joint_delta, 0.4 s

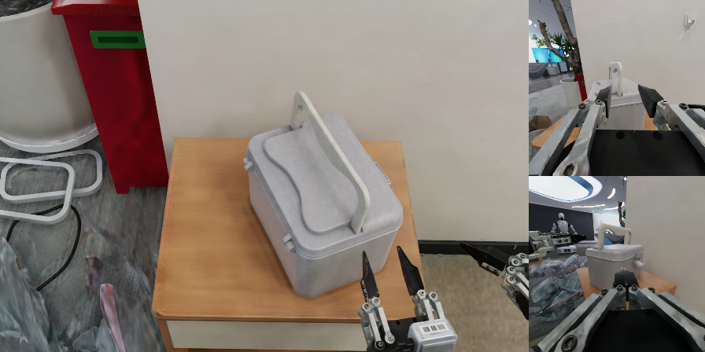R joints -25 64 16 72 30 -10 -52, 697 -90 580, 56 83 3, 83 -56 7, 0. L joints 37 -91 8 -101 -8 29 -49, 655 34 629, 98 16 12, 17 -98 -4, 42. Camera 301 195 1263, 60 -3 -80, -2 -100 2

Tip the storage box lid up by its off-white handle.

R567512478419502513448500 L446504528526462506461499
